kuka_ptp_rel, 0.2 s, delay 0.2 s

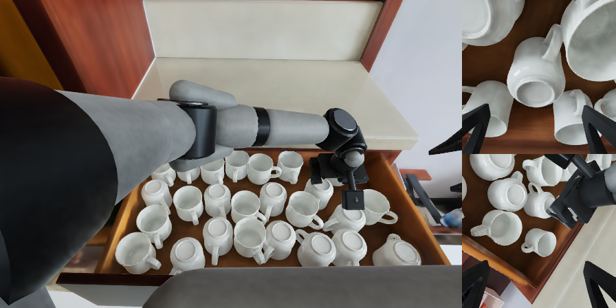R joints -54 96 -63 -88 -36 -67 -1, 356 -387 274, 28 58 -77, 55 56 62, 88. L joints -59 -12 -80 -71 -45 -10 -73, 440 -218 131, 22 -1 -97, 0 100 -1, 82. Torso joints 703. Base. Camera 64 57 624, 70 -2 -72, -1 -100 1

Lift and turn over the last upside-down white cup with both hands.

L: PTP_REL {A1 0.04, A2 -0.13, A3 0.00, A4 0.00, A5 0.02, A6 0.00, A7 -0.06}
L: GRIP(83.9)
